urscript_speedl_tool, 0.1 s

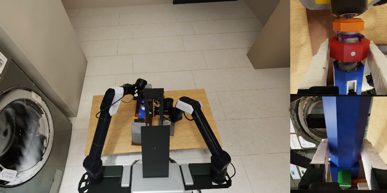R -38 1001 555, -100 2 9, 2 100 0, 42. L -41 994 651, 23 90 36, 97 -21 -9, 52. Camera 1439, -2 83 56, 100 3 0

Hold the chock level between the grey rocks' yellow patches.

speedl(in_tool([0.000, 0.000, 0.000, 0.00, 0.00, 0.00]), a=5) # right
rq_move(255) # right
speedl(in_tool([-0.002, -0.016, -0.005, -1.02, 0.02, -0.47]), a=5) # left
rq_move(227) # left
